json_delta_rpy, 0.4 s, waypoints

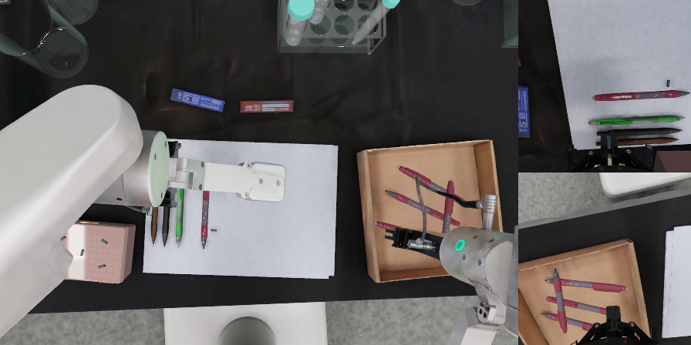R 376 -248 78, 0 0 -100, 21 98 0, 0. L 488 84 55, 0 1 -100, -99 14 0, 4. Camera 463 -31 594, 4 -2 -100, -7 -100 2

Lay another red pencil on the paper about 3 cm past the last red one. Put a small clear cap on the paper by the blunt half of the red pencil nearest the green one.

{"right": {"position": {"x": -0.5, "y": -19.0, "z": 5.9}, "rotation": {"roll": -0.3, "pitch": -0.7, "yaw": -0.2}, "grip": 0.29}, "left": {"position": {"x": -4.7, "y": -19.7, "z": 6.9}, "rotation": {"roll": -0.2, "pitch": -0.1, "yaw": 0.8}, "grip": 0.00}}
